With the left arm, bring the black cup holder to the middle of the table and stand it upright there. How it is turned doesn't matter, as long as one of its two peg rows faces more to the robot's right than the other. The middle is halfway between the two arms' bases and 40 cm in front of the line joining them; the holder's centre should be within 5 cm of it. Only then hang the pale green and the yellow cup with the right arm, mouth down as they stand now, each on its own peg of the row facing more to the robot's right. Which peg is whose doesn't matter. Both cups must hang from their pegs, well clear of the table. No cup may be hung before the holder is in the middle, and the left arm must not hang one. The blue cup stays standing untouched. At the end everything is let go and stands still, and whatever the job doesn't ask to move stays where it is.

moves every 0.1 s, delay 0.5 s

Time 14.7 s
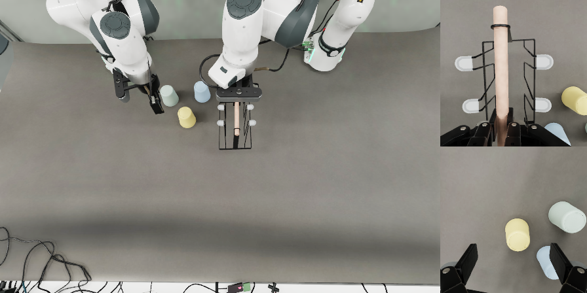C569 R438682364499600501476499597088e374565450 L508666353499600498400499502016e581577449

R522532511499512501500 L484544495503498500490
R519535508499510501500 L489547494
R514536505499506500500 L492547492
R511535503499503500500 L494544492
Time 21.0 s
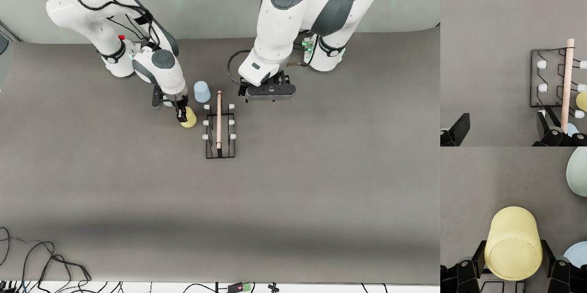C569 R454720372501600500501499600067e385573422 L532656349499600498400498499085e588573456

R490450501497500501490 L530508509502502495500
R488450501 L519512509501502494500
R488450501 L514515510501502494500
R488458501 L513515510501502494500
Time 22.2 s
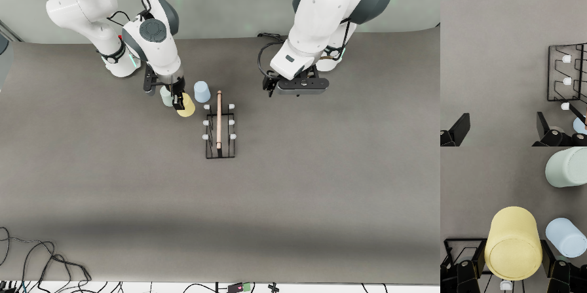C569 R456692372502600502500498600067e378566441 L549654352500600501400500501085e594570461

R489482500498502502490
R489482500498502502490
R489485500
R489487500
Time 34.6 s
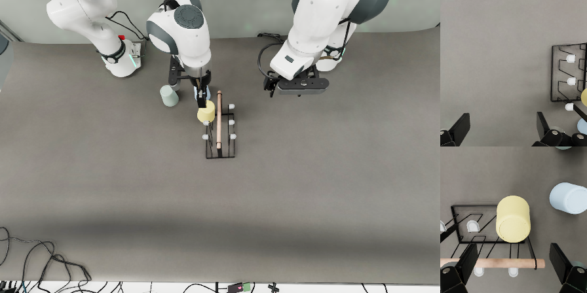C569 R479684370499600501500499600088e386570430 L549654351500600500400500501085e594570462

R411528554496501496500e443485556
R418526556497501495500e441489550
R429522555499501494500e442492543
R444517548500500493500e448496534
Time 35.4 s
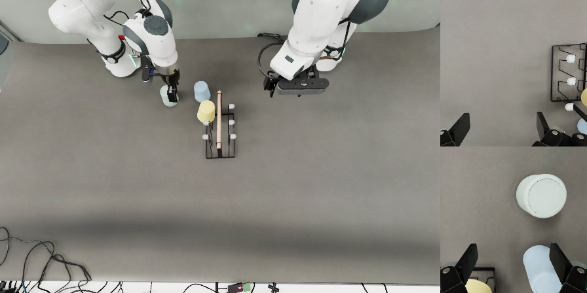C569 R440708394494600501501499600088e373565447 L549654351500600500400500501085e594570462

R498497505499500496500
R498497506498500496500
R498497506498500496500
R497497506499500497500
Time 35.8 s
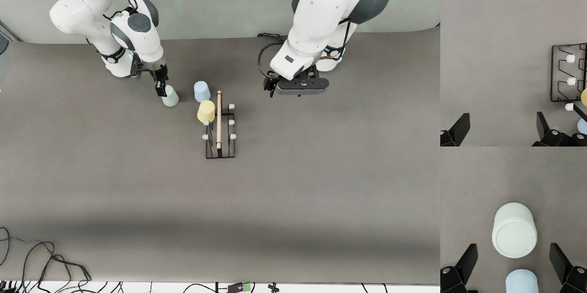C569 R431711402496600502501499600088e365564452 L549654351500600500400500501085e594570462

R497497505
R498497503
hold
hold
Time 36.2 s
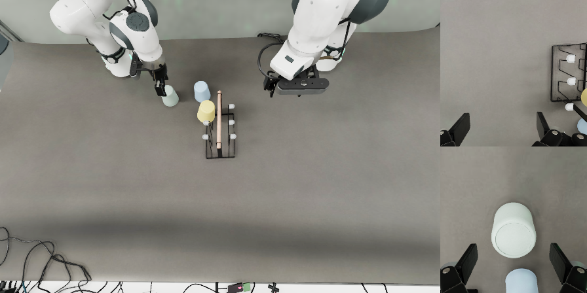C569 R431711402498600501501499600088e364564453 L549654351500600500400500501085e594570462

hold
R501502499
R501502499
R501502499
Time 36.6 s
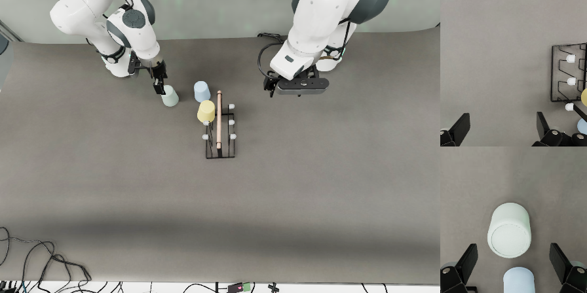C569 R430710403500600500501500600088e361564455 L549654351501600500400501501085e594570462

R501502499
R501502499
R501502499
R501502499
R501510497
R502518495
R502524495
R500528495
R499526496
R499522496
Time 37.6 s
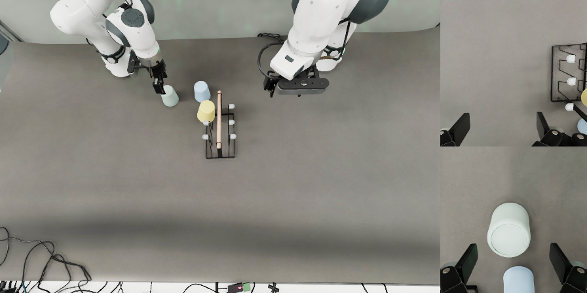C569 R431710403501600500502500600088e362564454 L549654351501600500400501501085e594570462

R500515496
R501511496
R501506496
R501504496
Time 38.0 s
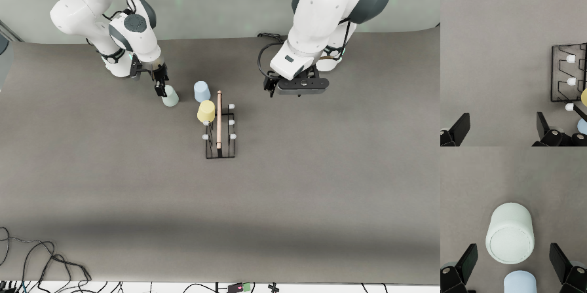C569 R431716403501600500502500600088e367564450 L549654351501600500400501501085e594570462

R501502496
R501501496
R501501496500499500460
R501501496500499500460
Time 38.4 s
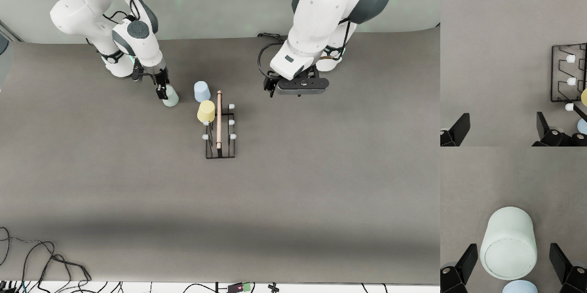C569 R431720403500600501502499600088e371565447 L549654351501600500400501501085e594570462

R501501496500499500460
R500502497500500501460
R500502498500500501460
R500502498500500501460
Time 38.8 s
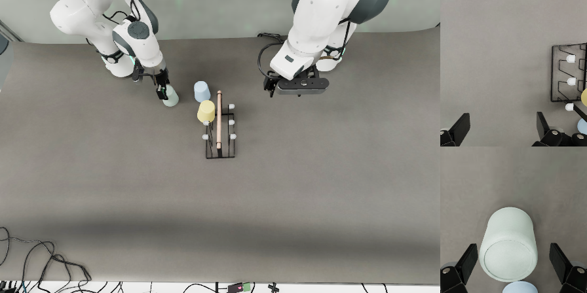C569 R431721403500600500502500600087e372565446 L549654351501600500400501501085e594570462

R500501498500500501460
R500501498
R500501498
R500501498
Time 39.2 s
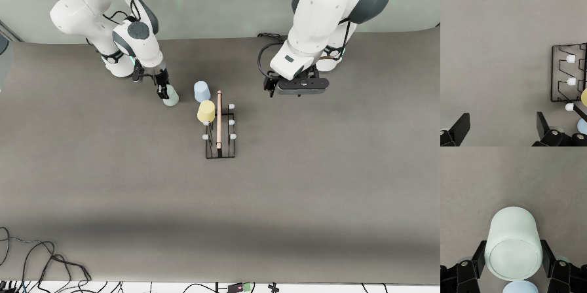C569 R431721403500600500501500600067e372565446 L549654351501600500400501501085e594570462

R500501498
R500494498
R500486498
R500473498
R499460499
R498448501
R496441503
R495438504
R494439505
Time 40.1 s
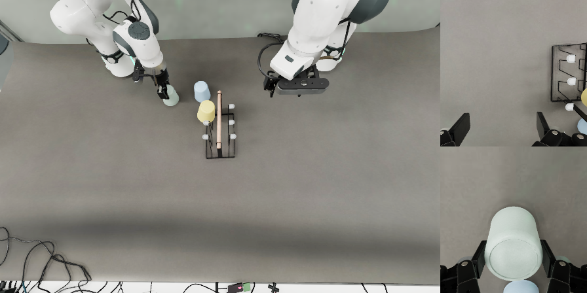C569 R431720402500600501502499600067e370564447 L549654351501600500400501501085e594570462

R493441506
R494444506
R494445506
R495446505
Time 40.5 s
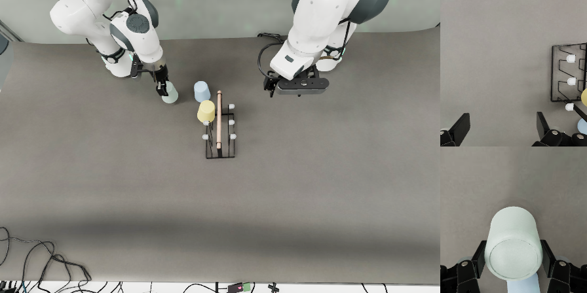C569 R433707401498600502501498600067e362564454 L549654351501600500400501501085e594570462

R495460505
R495474506
R494486506
R494492507
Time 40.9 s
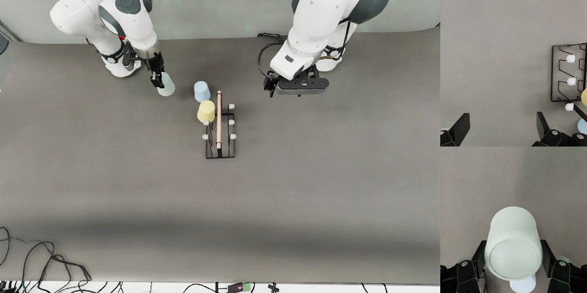C569 R432692401499600501501499600067e351566462 L549654351501600500400501501085e594570462

R494494506
R495494506
R496493506
R497494505
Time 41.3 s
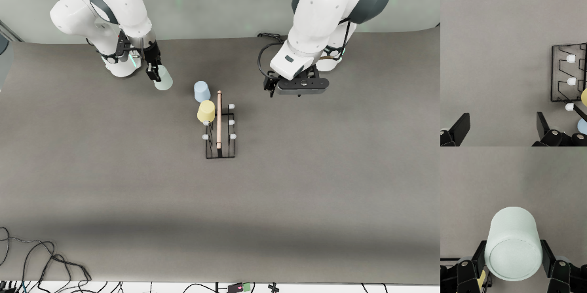C569 R432684400500600501501499600067e346567466 L549654351501600500400501501085e594570462

R498496504
R499499503
R499502502
R499503502
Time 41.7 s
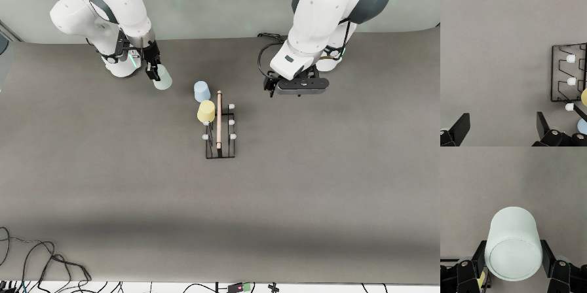C569 R432683401499600501501499600067e345568467 L549654351501600500400501501085e594570462

R500503501
R501502500
R502501499
R503500499
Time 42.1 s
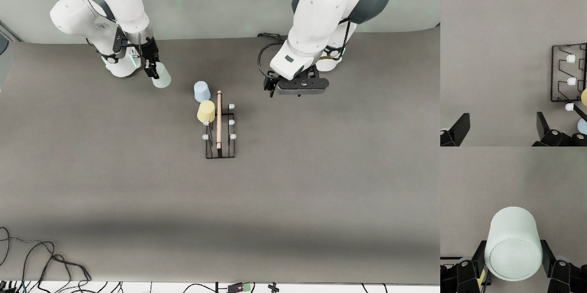C569 R431681402500600500501500600067e343568469 L549654351501600500400501501085e594570462

R503500499
R503500499
R502500499
hold
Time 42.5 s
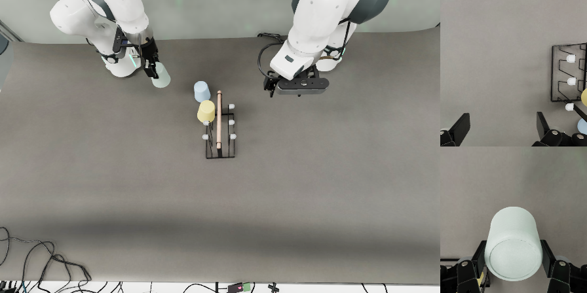C569 R431682402499600500501500600067e342568469 L549654351501600500400501501085e594570462

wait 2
R503499498e503499498
R509496492e509496493
R518490482e518493486
R528483471501500500490e531489476
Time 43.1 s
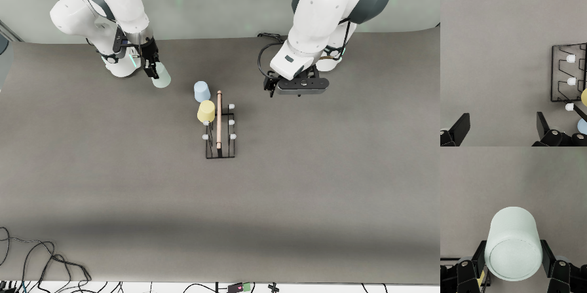C569 R431682402500600500501500600067e343568469 L549654351501600500400501501085e594570462

R539480457e545486465
R546480445503500501490e559485454
R551483433504500502490e570486445
R552488424505499503490e578491437
R553493416505499504490e582498432
R552499412505498504490e583506430
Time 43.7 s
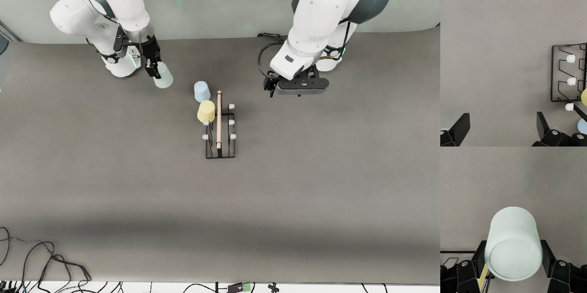C569 R439676396504600498502502600067e348567464 L549654351501600500400501501085e594570462

R550505410504498505490e581514430
R546511412503498505490e576522431
R541516415503498504490e570528435
R536519421502498504490e562532440
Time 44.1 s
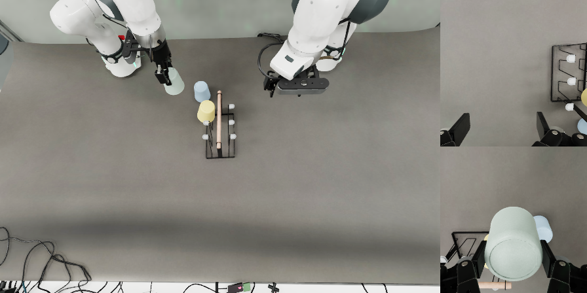C569 R452670380505600498503502600067e361565454 L549654351501600500400501501085e594570462

R528520429502497504490e553534447
R522518439502497504490e544533455
R515516450502497503490e534529464
R508512463501498503490e524522474
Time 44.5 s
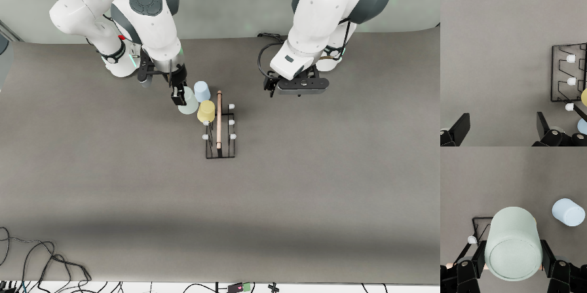C569 R467670357504600499503501600067e380568437 L549654351501600500400501501085e594570462

R501507475501498503490e515515483
R496504484501498503490
R493502488501498502490
R491502489501498502490
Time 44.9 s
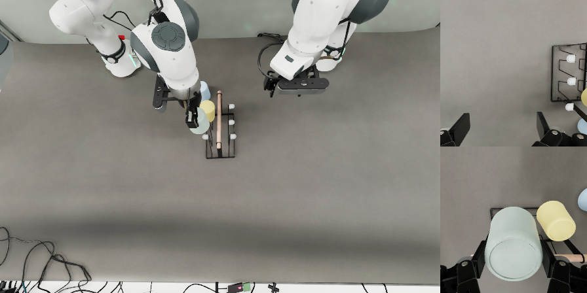C569 R476675340502600499502501600067e393575425 L549654351501600500400501501085e594570462

R491503490502498502490
R491503490502498503490
R492503490501498502490
R496503492
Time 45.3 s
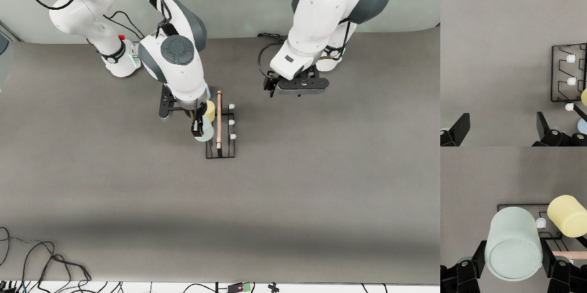C569 R478676336502600499502501600067e397578421 L549654351501600500400501501085e594570462

R499504496
R501502499
hold
R501499502
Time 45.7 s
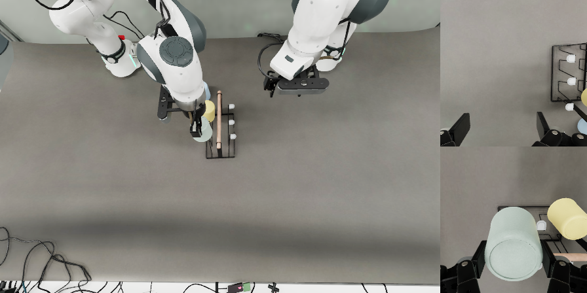C569 R476676335500600500501500600067e397578421 L549654351501600500400501501085e594570462

R500498502
R500499502
R500499502
R500499502
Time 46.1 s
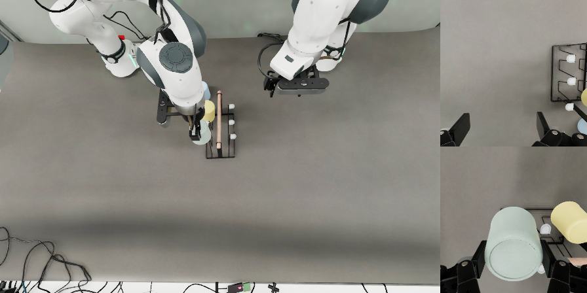C569 R476677333500600500500500600067e398579419 L549654351501600500400501501085e594570462

R500499502
R500499502
R499499502
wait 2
R502509501
R505519501
R506531501
R507541499
R507546498
R507544498
R506538498
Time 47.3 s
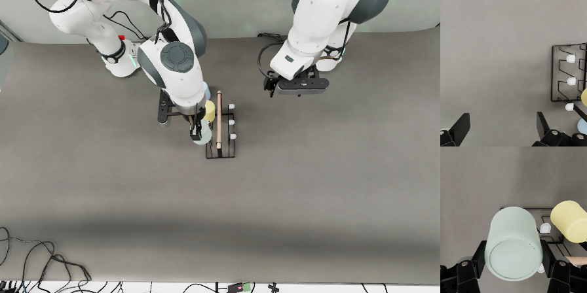C569 R476678334500600500500500600067e398580419 L549654351501600500400501501085e594570462

R505530499
R505524499
R504520499
R504517500
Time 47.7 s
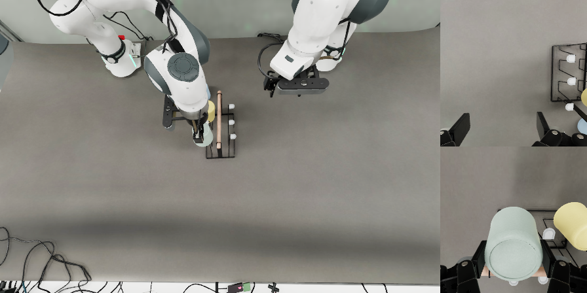C569 R478690334499600501499499600067e401582417 L549654351501600500400501501085e594570462

R504516500
R504514500
R503514500
R503514500
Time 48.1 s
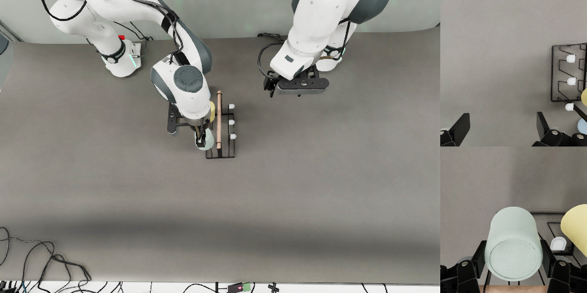C569 R478696334499600501499499600067e403584416 L549654351501600500400501501085e594570462

R503514500
R503513500
R503511500
R503509500
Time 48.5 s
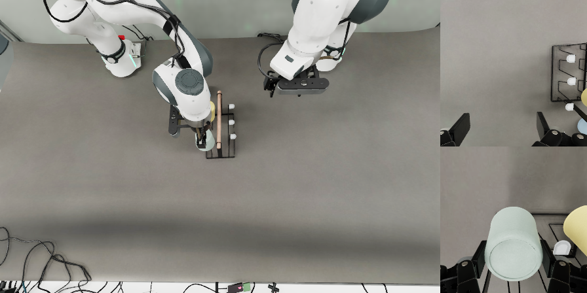C569 R478698334499600501499499600067e404585415 L549654351501600500400501501085e594570462

R503508500
R503507500
R502506500
R501505500
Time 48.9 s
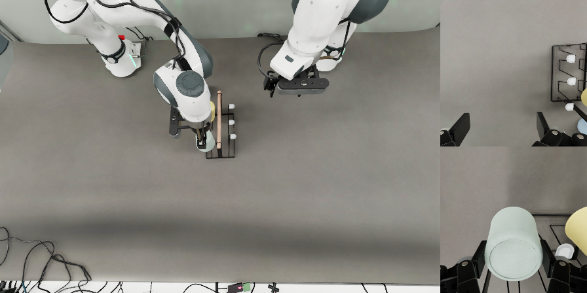C569 R478700334499600501499499600067e404586415 L549654351501600500400501501085e594570462

R501502500
hold
hold
hold
